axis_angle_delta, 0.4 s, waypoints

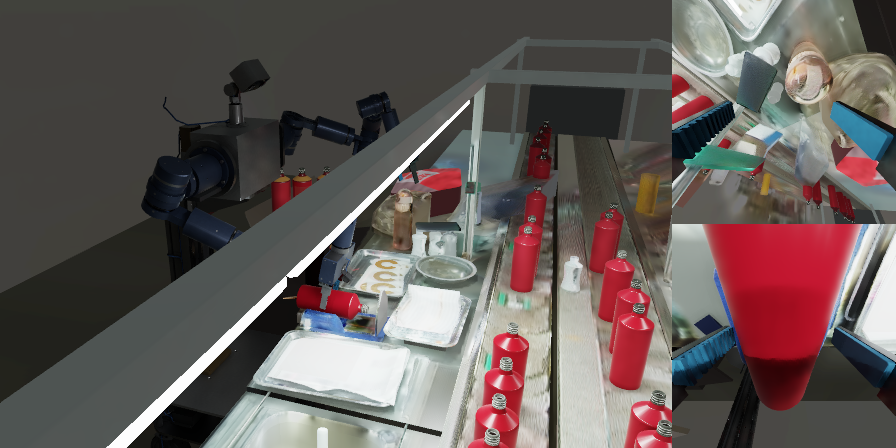R 395 -208 76, -20 0 -98, 0 -100 0, 92. L 476 414 284, 29 13 -95, -75 64 -14, 92. Camera 950 -1677 881, -32 88 -34, 94 34 0

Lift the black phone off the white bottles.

right position: 0.4 1.4 5.2; rotation: 0.02 0.07 1.00 4.1
left position: 1.3 -0.2 3.0; rotation: 0.32 0.07 -0.95 25.3
